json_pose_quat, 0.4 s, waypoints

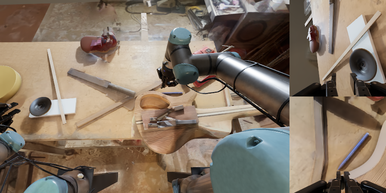R 476 -120 94, -4 4 -100, -77 -64 0, 9. L 320 552 166, 80 -18 -57, -56 13 -82, 30. Camera 77 1 757, 45 -2 -90, -1 -100 1
{"right": {"position": [0.476, -0.120, 0.094], "rotation": [0.012, -0.904, 0.426, 0.026], "gripper": 0.009}, "left": {"position": [0.320, 0.552, 0.166], "rotation": [0.289, -0.551, 0.694, -0.361], "gripper": 0.030}}

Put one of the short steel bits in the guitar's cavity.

{"right": {"position": [0.404, -0.027, 0.076], "rotation": [0.005, -0.959, 0.283, 0.027], "gripper": 0.000}, "left": {"rotation": [0.289, -0.551, 0.695, -0.360]}}
